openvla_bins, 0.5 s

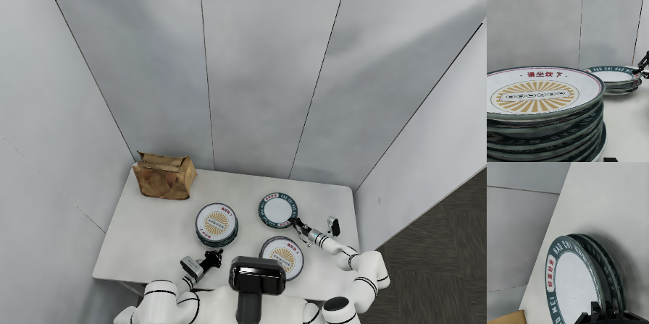R 226 282 1405, -55 -27 79, 30 82 49, 8. L -102 410 1344, 60 -40 69, 76 55 -35, 0. Camera 1387, 2 -54 -84

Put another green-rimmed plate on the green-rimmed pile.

126 122 122 106 142 120 101 128 128 128 128 128 128 0
